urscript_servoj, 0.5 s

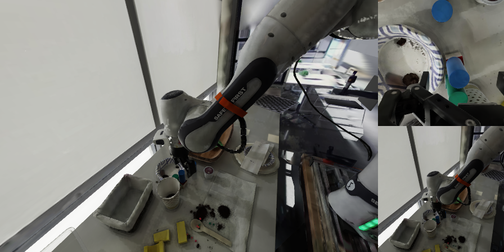R joints 11 29 6 -111 -5 140 -50, 596 174 102, -1 0 -100, -94 35 1, 88. Camera 362 467 579, 45 -70 -56, -86 -51 -6
servoj([0.1833, 0.5087, 0.1035, -1.9316, -0.0926, 2.4350, -0.8739])
rq_move(0)

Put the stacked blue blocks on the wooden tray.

servoj([0.1914, 0.5461, 0.1008, -1.9178, -0.0992, 2.4676, -0.8661])
